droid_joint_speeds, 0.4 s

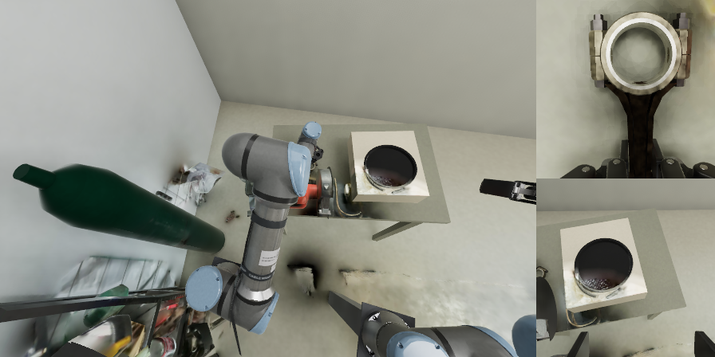R joints -71 -53 -112 -79 81 17, 370 -338 605, 47 0 -88, 0 -100 0, 87. L joints -95 -144 -92 -29 103 112, 676 156 30, 10 22 -97, -90 43 1, 21. Camera 114 26 1060, 35 23 -91, 27 -95 -13

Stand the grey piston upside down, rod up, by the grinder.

[0.00, 0.00, 0.00, 0.00, 0.00, 0.00, 0.00, 0.14, 0.13, 0.02, -0.25, -0.38, 0.08, 1.00]
